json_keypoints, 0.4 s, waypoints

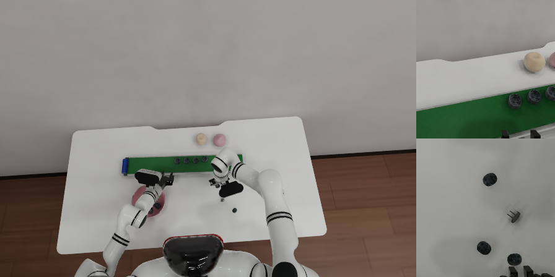R 378 -104 55, 2 1 -100, -25 97 0, 13. L 423 127 97, 64 -25 -73, -31 -95 6, 33. Camera 65 -43 1296, 40 -2 -92, -8 -100 -1
{"right": {"points": [374.8, -105.2, 174.8, 381.8, -120.0, 54.8, 373.4, -87.9, 54.9]}, "left": {"points": [346.5, 156.6, 183.9, 415.3, 101.6, 98.3, 431.5, 151.7, 95.3]}}

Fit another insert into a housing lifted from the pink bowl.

{"right": {"points": [374.7, -105.2, 174.8, 382.0, -120.7, 54.8, 373.2, -87.2, 54.9]}, "left": {"points": [303.2, 195.0, 218.5, 330.7, 157.1, 105.1, 339.8, 207.2, 102.0]}}
